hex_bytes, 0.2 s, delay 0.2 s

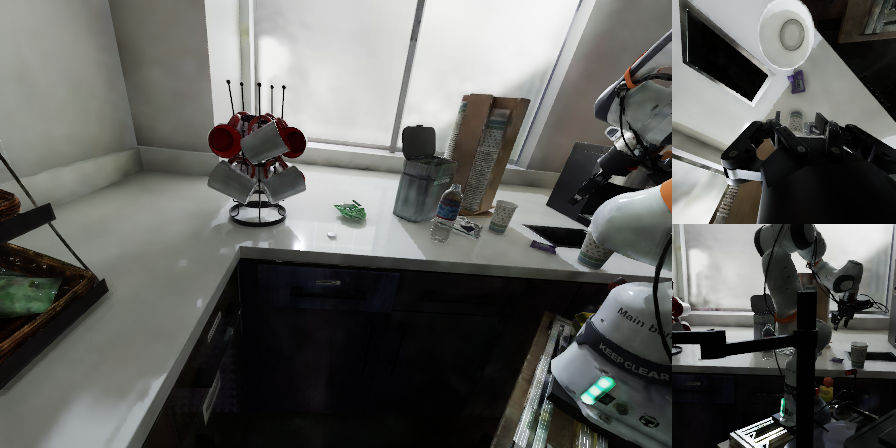R 766 199 778, -9 93 37, -79 15 -59, 64. Camera 392, 5 42 91, 99 -11 0

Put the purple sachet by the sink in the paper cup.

7918108EB76C97C70947F
